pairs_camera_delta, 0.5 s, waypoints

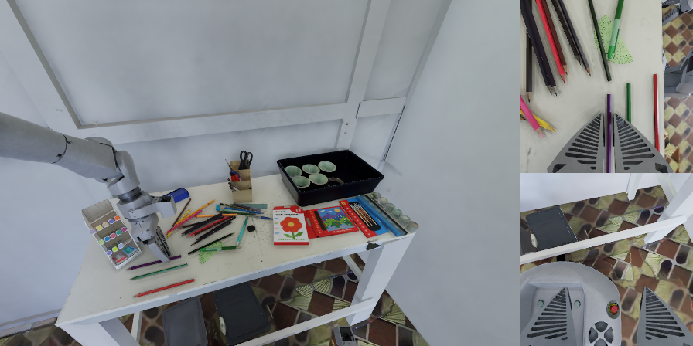R 241 636 697, -2 62 78, 100 0 2, 119. L -310 275 694, 20 88 44, 27 38 -88, 15. Base. Camera 647, -1 -81 -59

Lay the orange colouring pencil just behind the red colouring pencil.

R: position x=+0 y=+0 z=+0 | L: position x=+3 y=-20 z=-12 rotation rx=+0.1 ry=+0.4 rz=-0.2 grip=+1 | base forward=+0 left=+0 turn_left=+0.0
